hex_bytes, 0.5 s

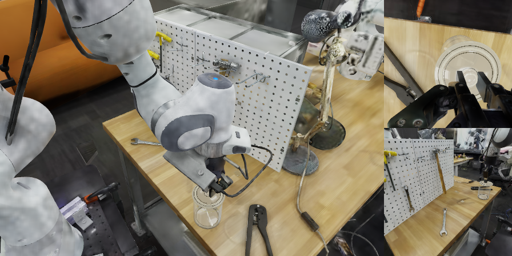R 46 614 470, 0 100 0, -69 0 73, 21. Camera 756, 0 64 77, 100 0 0

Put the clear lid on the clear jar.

7FE804893800800800FFF
